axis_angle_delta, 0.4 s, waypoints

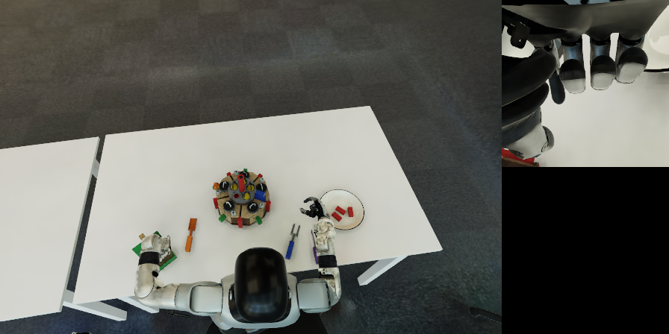R 367 -189 82, 41 74 -53, -84 53 9, 31, tips -13 -75 136, -14 -119 135, 2 -82 86, 16 -84 82, 28 -86 76. L 206 365 35, 40 -26 -88, -17 92 -35, 30, tips 15 75 136, 13 119 134, 17 82 84, 30 83 78, 44 87 71. Camera -136 10 1121, 56 0 -83, -2 -100 -2

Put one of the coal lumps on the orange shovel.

right position: 0.0 0.0 0.0; rotation: -0.27 0.70 -0.67 0.1; gripper: 3.4; thumb: 0.0 0.0 0.0; index: 0.0 0.1 0.0; middle: 0.0 0.0 0.0; ring: 0.0 0.0 0.0
left position: 0.6 -0.3 -2.1; rotation: 0.05 0.93 -0.36 0.1; gripper: 2.8; thumb: 0.0 0.0 0.0; index: 0.0 0.0 0.0; ring: 0.0 0.0 0.0
